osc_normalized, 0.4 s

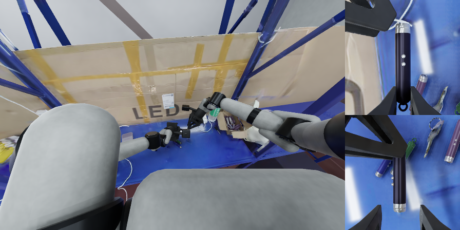R 484 -37 117, -27 52 -81, 92 -10 -37, 32. L 474 28 98, 60 -49 -63, -70 4 -71, 11. Base. Camera 66 62 652, 70 1 -72, 0 -100 -1

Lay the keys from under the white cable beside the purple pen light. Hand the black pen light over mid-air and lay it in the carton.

[-0.021, 0.047, -0.053, 0.005, -0.008, 0.005, 0.25, 0.000, 0.000, 0.000, 0.000, 0.000, 0.000, 1.00, 0.000, 0.000, 0.000]
